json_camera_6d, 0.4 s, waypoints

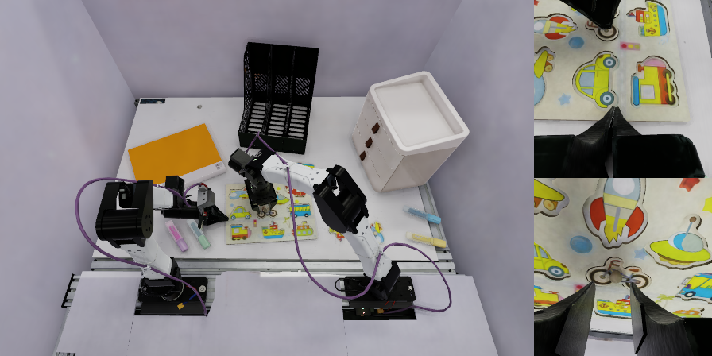R -11 100 1017, 0 41 91, 96 -25 12, 34. L -138 132 1007, 96 9 26, 9 80 -60, 0. Camera 957, -2 -50 -86
{"right": {"position": [-0.011, 0.100, 1.017], "rotation": [-0.273, -0.876, 0.398, 0.962, -0.247, 0.117], "gripper": 0.034}, "left": {"position": [-0.138, 0.132, 1.007], "rotation": [0.263, -0.597, -0.758, 0.090, 0.797, -0.597], "gripper": 0.000}}

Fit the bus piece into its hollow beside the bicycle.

{"right": {"position": [0.019, 0.045, 1.000], "rotation": [-0.509, -0.784, 0.357, 0.861, -0.466, 0.205], "gripper": 0.036}, "left": {"position": [-0.142, 0.141, 1.013], "rotation": [0.313, -0.608, -0.730, 0.098, 0.785, -0.612], "gripper": 0.000}}
